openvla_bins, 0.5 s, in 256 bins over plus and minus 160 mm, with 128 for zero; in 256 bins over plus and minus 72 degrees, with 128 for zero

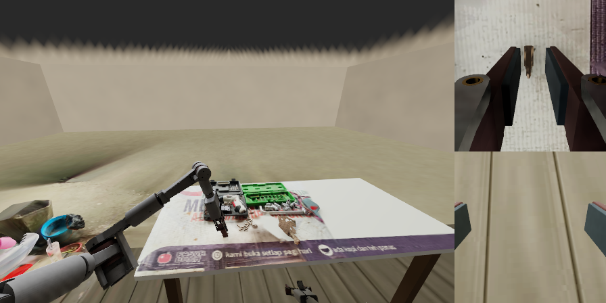R 391 794 913, -1 41 91, 100 -1 2, 78. L -10 345 667, 30 90 31, 1 32 -95, 19. Base. Camera 560, -1 -95 -32

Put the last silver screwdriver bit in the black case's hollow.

128 128 128 128 128 128 255 128 128 127 128 128 128 8 128 128 128
